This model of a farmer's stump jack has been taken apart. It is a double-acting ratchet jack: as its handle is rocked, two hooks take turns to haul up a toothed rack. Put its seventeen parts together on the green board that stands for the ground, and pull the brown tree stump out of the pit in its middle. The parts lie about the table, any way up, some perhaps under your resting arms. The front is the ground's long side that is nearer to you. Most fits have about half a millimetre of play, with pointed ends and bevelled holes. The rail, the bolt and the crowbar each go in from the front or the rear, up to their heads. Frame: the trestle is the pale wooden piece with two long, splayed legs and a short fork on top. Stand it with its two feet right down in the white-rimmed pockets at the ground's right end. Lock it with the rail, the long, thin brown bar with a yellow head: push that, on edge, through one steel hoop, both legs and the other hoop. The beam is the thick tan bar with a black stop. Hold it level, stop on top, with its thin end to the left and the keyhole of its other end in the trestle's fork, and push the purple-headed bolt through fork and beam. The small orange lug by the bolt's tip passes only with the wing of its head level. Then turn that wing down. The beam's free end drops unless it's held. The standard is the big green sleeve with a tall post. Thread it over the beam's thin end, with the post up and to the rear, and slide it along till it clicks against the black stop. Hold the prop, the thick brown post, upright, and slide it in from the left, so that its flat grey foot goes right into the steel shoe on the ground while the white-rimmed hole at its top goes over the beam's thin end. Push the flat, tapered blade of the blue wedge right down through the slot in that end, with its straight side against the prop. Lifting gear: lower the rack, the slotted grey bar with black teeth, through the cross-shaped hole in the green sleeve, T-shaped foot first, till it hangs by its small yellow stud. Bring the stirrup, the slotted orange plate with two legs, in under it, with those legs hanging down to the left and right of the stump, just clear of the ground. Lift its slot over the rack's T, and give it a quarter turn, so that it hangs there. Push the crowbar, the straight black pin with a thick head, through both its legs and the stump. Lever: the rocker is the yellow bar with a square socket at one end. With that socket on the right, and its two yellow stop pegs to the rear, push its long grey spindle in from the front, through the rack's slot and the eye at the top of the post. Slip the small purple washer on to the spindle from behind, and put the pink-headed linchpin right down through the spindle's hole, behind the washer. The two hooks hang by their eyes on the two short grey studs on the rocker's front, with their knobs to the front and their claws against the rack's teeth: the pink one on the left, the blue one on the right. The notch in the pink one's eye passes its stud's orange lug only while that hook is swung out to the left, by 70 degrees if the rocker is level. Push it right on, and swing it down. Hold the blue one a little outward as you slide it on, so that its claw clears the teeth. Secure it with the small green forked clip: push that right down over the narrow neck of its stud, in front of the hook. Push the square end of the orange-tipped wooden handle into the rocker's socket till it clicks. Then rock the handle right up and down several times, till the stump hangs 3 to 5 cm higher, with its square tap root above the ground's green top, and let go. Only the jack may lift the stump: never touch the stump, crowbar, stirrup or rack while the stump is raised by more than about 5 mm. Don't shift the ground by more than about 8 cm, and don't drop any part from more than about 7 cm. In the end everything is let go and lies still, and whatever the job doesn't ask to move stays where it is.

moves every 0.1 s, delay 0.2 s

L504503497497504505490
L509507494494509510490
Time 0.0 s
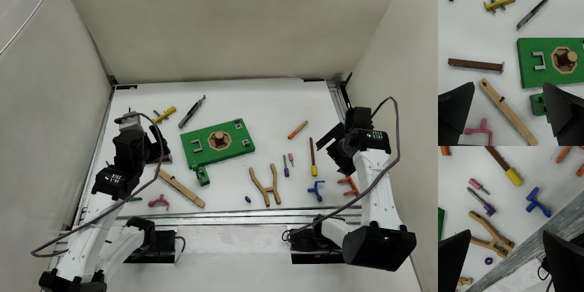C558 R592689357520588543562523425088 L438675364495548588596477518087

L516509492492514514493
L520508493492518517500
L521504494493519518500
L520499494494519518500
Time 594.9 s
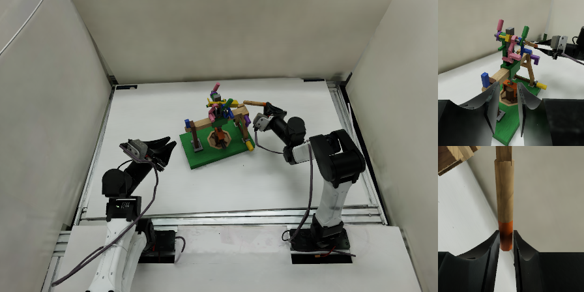C558 R539694421442495581541412524016 L458661360561477576578499437022

R492483496507499500490
R492480496507499500490
R491480495507498500490
R491479495507498500490
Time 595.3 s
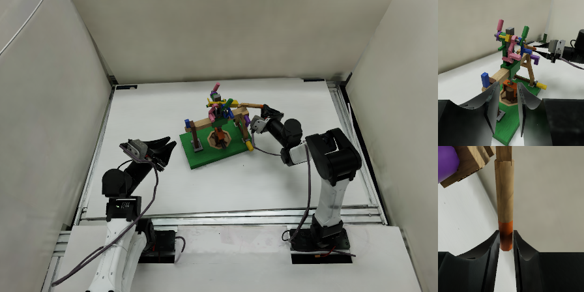C558 R536695420441495581541412524016 L458661360561477576578499437022

R493478495507498501490
R495478496507499501490
R497478497507499501490
R499478497507499500490
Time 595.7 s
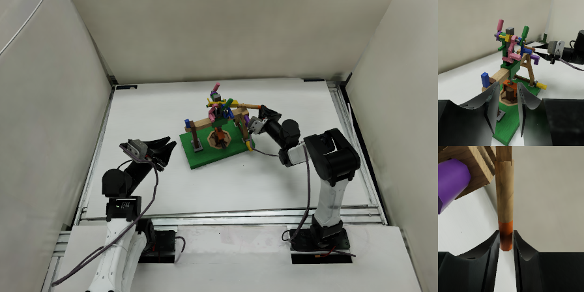C558 R534695420441495580540412524016 L458661360561477576578499437022

R499478497507499500490
R498478497507499500490
R498479497507499501490
R499479497507499501490
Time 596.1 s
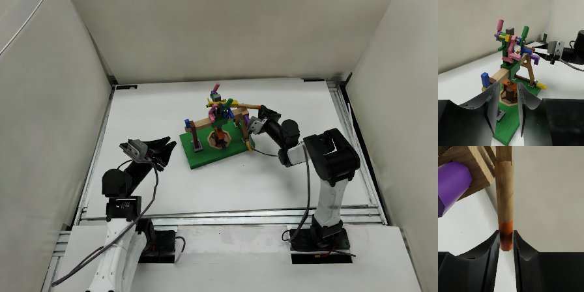C558 R534695420441495581540412524016 L458661360561477576578499437022

R499480498506499501490
R499484498505499501490
R499491499503499501490
R499498500
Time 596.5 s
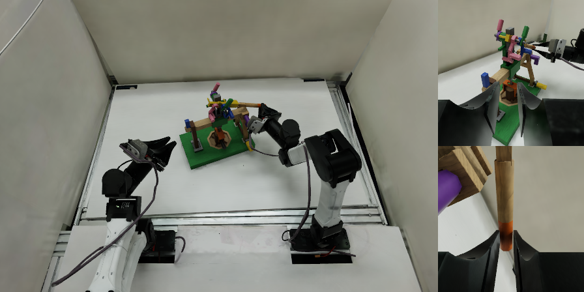C558 R534691419441491580541411520016 L458661360561477576578499437022

R499503500
R499504500
R499504500
R500505500
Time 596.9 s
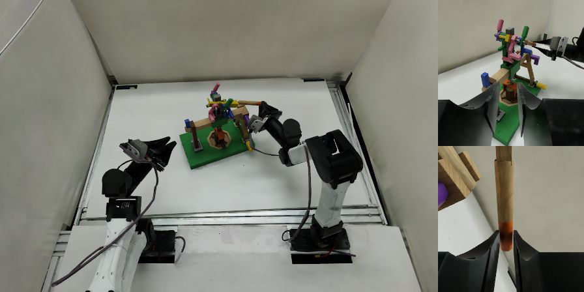C558 R534689419441489580541411518016 L458661360561477576578499437022

R500505500
R500505500
R500505501
R500504501
R500504501
R499503499500499500490
R498502497
R498502497
R498502498
R498501499
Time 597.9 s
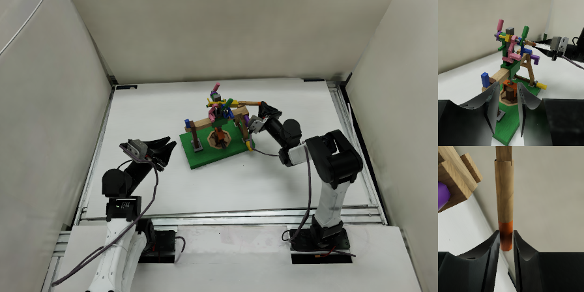C558 R534689418440489579541411518016 L458661360561477576578499437022

R498500499
R498500499
R498500499
R498500499
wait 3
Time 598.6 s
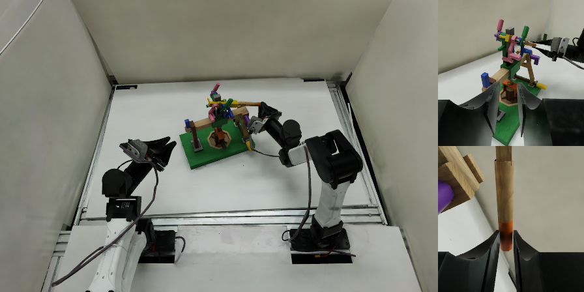C558 R533689418440489579541411518016 L458661360561477576578499437022

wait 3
R499500500
R497499499
R496498499
R496498498
R497497499
R498497499
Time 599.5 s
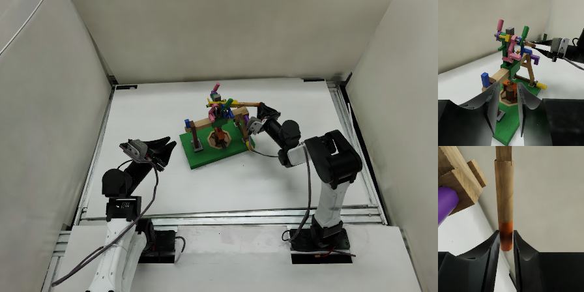C558 R532689417439489578541411519016 L458661360561477576578499437022

R497496499
R496495498
R495494498
R496494498
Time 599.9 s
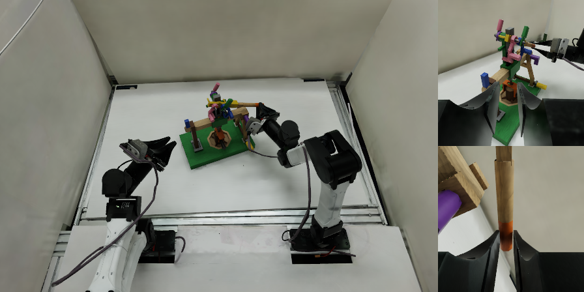C558 R531689417439489579541411519016 L458661360561477576578499437022

R496494498
R496494498
R496495498
R496495498
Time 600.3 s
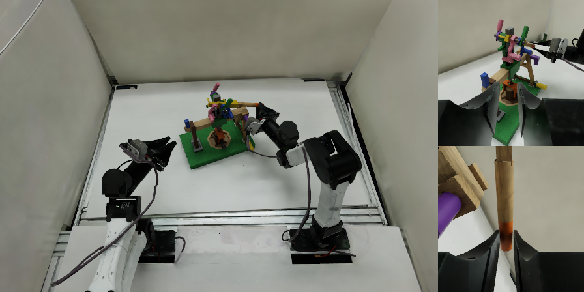C558 R531689417440489579541411518016 L458661360561477576578499437022

R496495498
R497495498
R497495499
R498495499
R499497500
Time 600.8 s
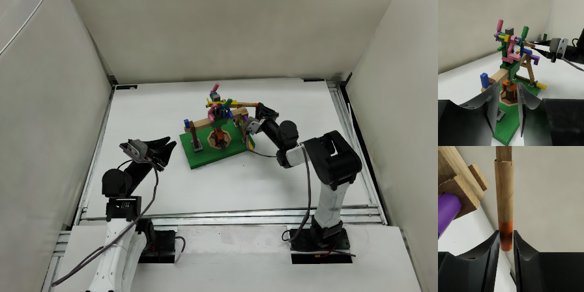C558 R530689417440489580541411519016 L458661360561477576578499437022

R500497500
R500497500
R500497500
R500497500
R500497500
R500497500
R500497500
R499498500
R500498500
R497497500
R495497499500500500490
R492495498
R488492497501499500490
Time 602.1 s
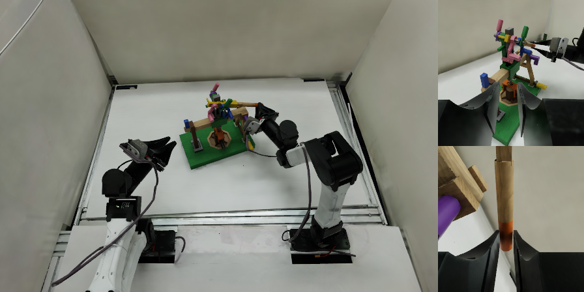C558 R530689417440490580541411519016 L458661360561477576578499437022

R487491496
R486490496503498501490
R485489496503497501490
R486489497503497501490
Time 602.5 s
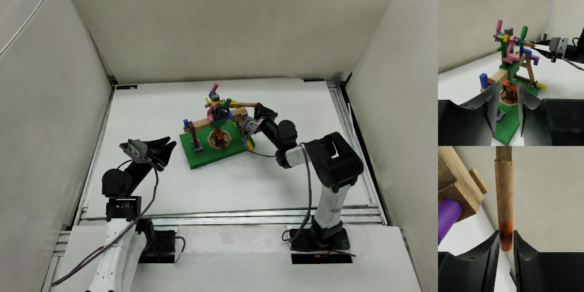C558 R528688416440490580540410519016 L458661360561477576578499437022

R485488496503496501490
R483487495504496501490
R484487495504495501490
R484487496504495501490
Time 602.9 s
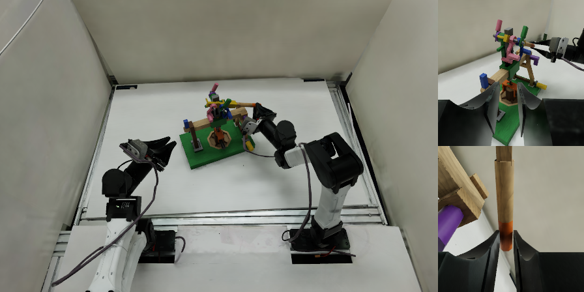C558 R528687415441490580540411519016 L458661360561477576578499437022

R485487496504495501490
R485487496504495501490
R486487496504495501490
R486487497504495501490
R487488497503495501490
R490491497503496501490
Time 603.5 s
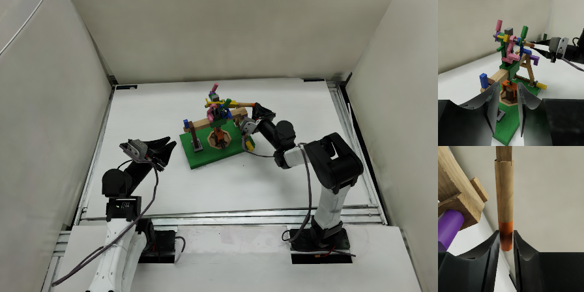C558 R526686415440489579540410518016 L458661360561477576578499437022

R493492497502497501490
R494493497502497502490
R494493497502497502490
R495493497502497501490
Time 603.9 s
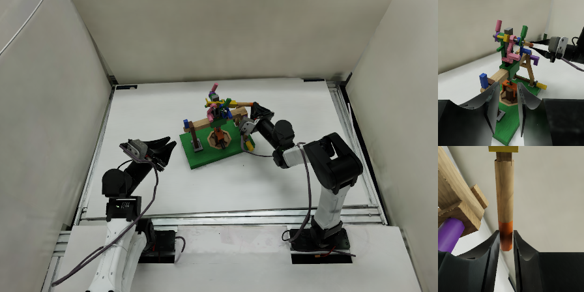C558 R525686415439489578540410518016 L458661360561477576578499437022

R495493498502497501490
R495494498502498501490
R495494498502498501490
R496495498502498501490
R497495498
R497495498
R497495498
R497495498
R497495498
R497496498
R497496498
R498496498
R498497499
R498497499
R498497499
R498497499
R498498499
R498498499
R498498499
R498498499
R499498499
R499498499
R499498499
R499498499
R499499499
hold
R505502502499501500490
R509505504499502500490
R511507505498503500490
R509507504498502500490
R506506502499501500490
R504504501499500500490
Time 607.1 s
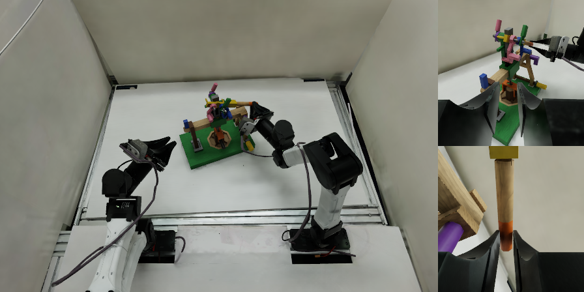C558 R524685415438487577540410518015 L458661360561477576578499437022

R501502500500499500490
R499501499
R498499498501498501490
R498499498
R498499498
R498499498
R497499498
R498499498
R498499498
R498499499
R498499499
R498499499
R498499499
R498499499
R498499499
R498499499
R498499499
R498499499
R498499499
R498499499
R507506503499501493490
R515513506498502485490
R518503507501503477490
R520494507503503472490
R520489507503504468490
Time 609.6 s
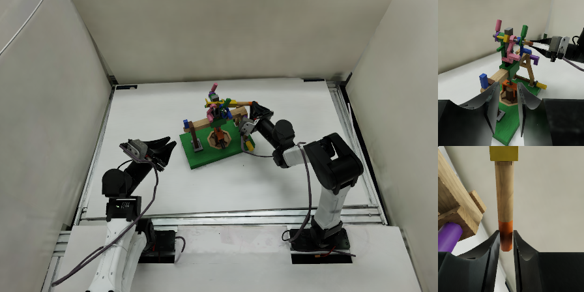C558 R525683414437488577535408515016 L458661360561478576578499437022

R519488507503504467490
R517486507504504467490
R515484506504504467490
R512483504505504467490
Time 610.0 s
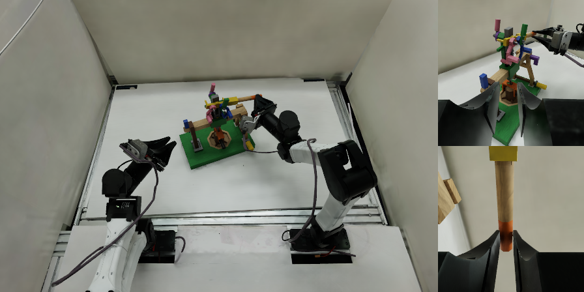C558 R527674415436497577511401506015 L458661360561478576578499437022

R510485503504505467490
R507485502504505468490
R505485502503506469490
R504486501502507473490
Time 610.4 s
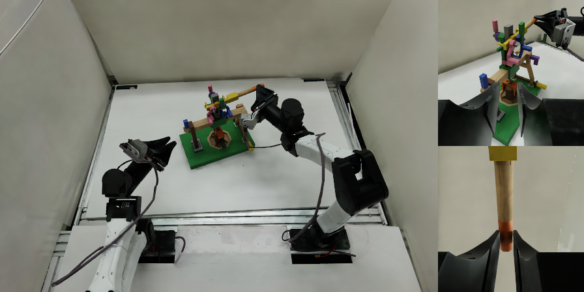C558 R527662414435505576484402492015 L458661360561478576578499437022

R503487501501508477490
R502488501500508485490
R502487502500507492490
R509498505497507501490
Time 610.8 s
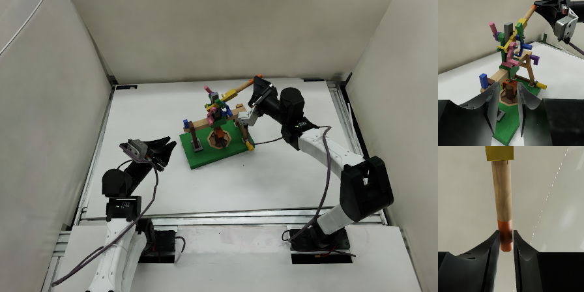C558 R524653413436511576464408483016 L458661360561478576578499437022

R514505507496506507490
R517513508494505514490
R520521510492505520490
R521529510490504525490
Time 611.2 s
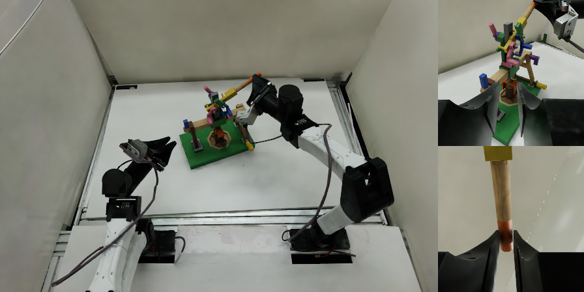C558 R523653413437512577464408485016 L458661360561478576578499437022

R523537512488503527490
R522543514485503528490
R520548516484503529490
R518552516482503530490
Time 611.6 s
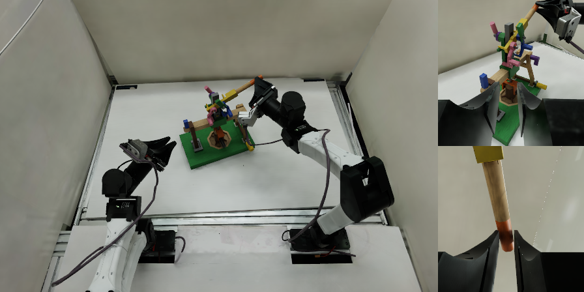C558 R525656412434501575483402486017 L458661360561478576578499437022

R516553514482503530490
R512554511481503530490
R508555509481502530490
R505557507480502529490
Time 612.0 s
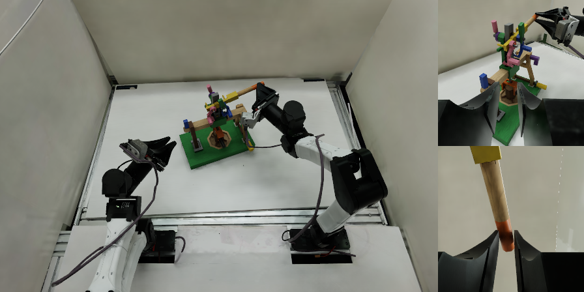C558 R527664414434491575506400494018 L458661360561478576578499437022

R502556506481501527490
R501549505482502521490
R500546503484502517490
R499544502485503513490
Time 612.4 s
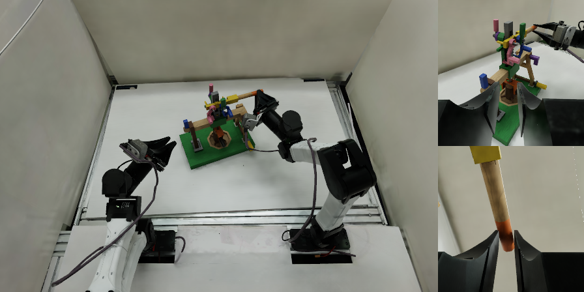C558 R527672415435484575528404504018 L458661360561478576578499437022

R499543502486503511490
R499541501486503509490
R499540501487503507490
R498540500487503505490
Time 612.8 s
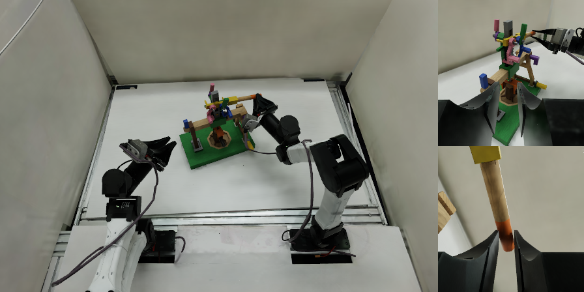C558 R527676415436481575537407508018 L458661360561478576578499437022

R498541501488503503490
R497542500488503502490
R497542500488503501490
R497541500488503501490
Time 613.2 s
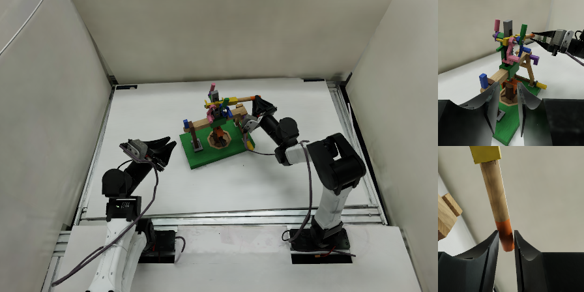C558 R526678415437480575541409509018 L458661360561478576578499437022

R497540500488502500490
R498539500488502499490
R498539500488502499490
R498539500488502499490
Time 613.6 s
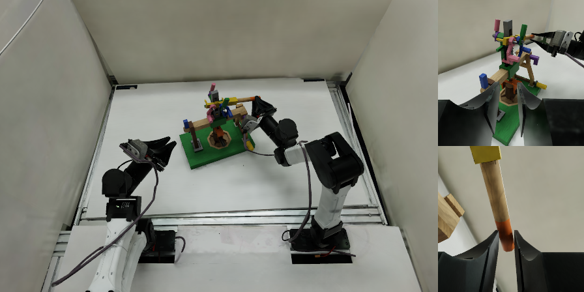C558 R526678415438479575542410509018 L458661360561478576578499437022

R498539500488502499490
R498539500488502499490
R498539500488502499490
R498539500488502499490
R498538500488502499490
R498539500488502499490
R498539500488502499490
R498539500488502499490
R500500500500500500490
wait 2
R499502500
R504506503499502492490
R508510506499504484490
R509506506501505477490
R509505506501505472490
R507506506500505469490
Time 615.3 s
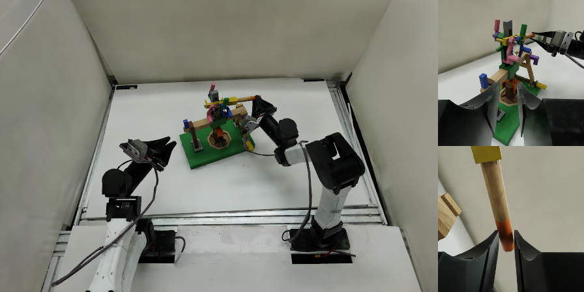C558 R527676415437480575536407504018 L458661360561478576578499437022

R506511506498505467490
R505510507498505466490
R506509507498505466490
R504507506498505465490
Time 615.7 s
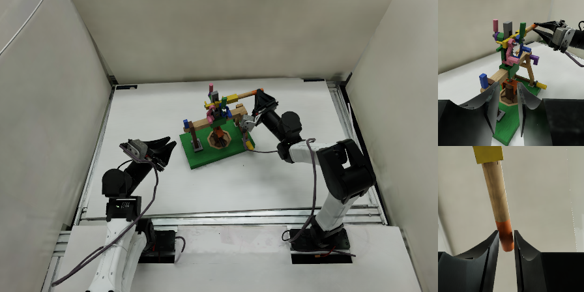C558 R527667414436486576513401493017 L458661360561478576578499437022

R502505505498505465490
R501503504499505465490
R500502504499506467490
R500501504499506471490
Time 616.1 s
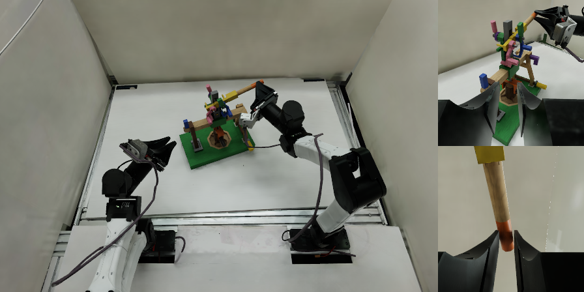C558 R525658414434495575488402483017 L458661360561478576578499437022

R500501504498507475490
R501503505496507483490
R501502504495507488490
R506510506493508494490
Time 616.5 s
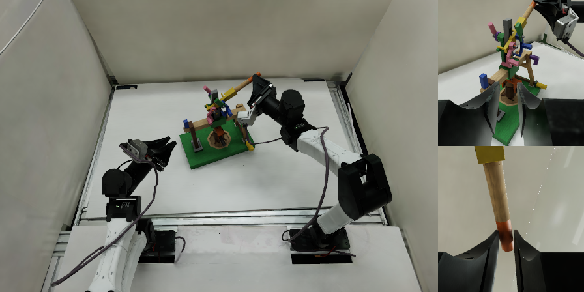C558 R523652413434504575470407479017 L458661360561478576578499437022

R512517508491508498490
R513520508490507505490
R515522509487506511490
R517531510485506518490
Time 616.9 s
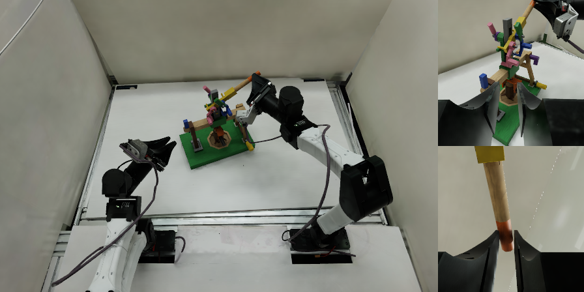C558 R523652413435507576469407482017 L458661360561478576578499437022

R519539511484505523490
R519547511483504526490
R518552512482503528490
R515556513481502530490
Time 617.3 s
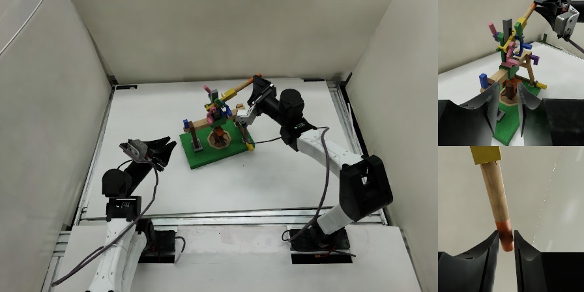C558 R524654413435502576482402487018 L458661360561478576578499437022

R513558513480502531490
R508559510479501531490
R504560508479500531490
R500562505478499530490
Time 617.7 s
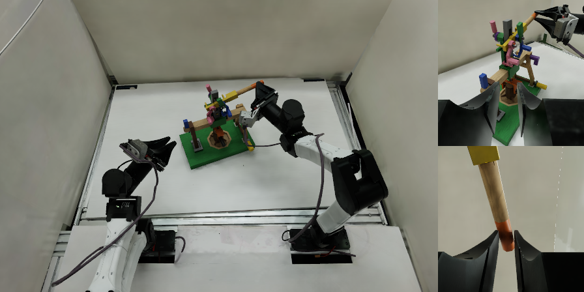C558 R527663414435492576506400495018 L458661360561478576578499437022

R497564503478499529490
R494563501479499525490
R492563500480500521490
R489563498480500513490
